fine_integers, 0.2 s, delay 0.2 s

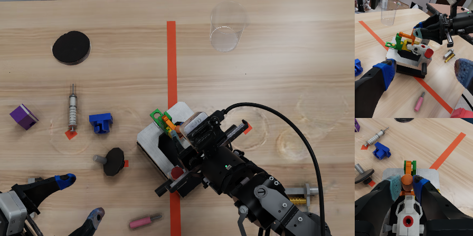R 322 -13 139, 68 55 -49, 63 -78 -1, 13. L 209 128 205, 61 -78 -16, -71 -63 31, 69. Camera 129 -4 816, 30 -1 -95, -4 -100 0
32240,-1342,13874,-23171,-8096,-13445,1346,20920,12808,20526,18655,-5599,13638,6885

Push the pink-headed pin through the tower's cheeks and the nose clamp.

32173,-1486,13090,-23276,-8057,-13339,0,20910,12808,20529,18659,-5618,13627,6970
